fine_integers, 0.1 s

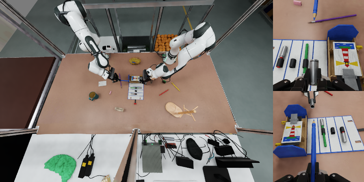R 402 -190 156, 4 67 -74, 100 -9 -3, 10. L 414 72 132, -2 -63 -78, -100 4 0, 17. Camera 859 38 1039, -33 -2 -94, 0 100 -2
40197,-19038,15590,-18848,-16944,-6976,998,41401,7249,13244,17894,-18528,6337,1688

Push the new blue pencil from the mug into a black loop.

40259,-15740,13907,-18327,-17213,-7281,0,41414,7233,13250,17893,-18523,6338,0
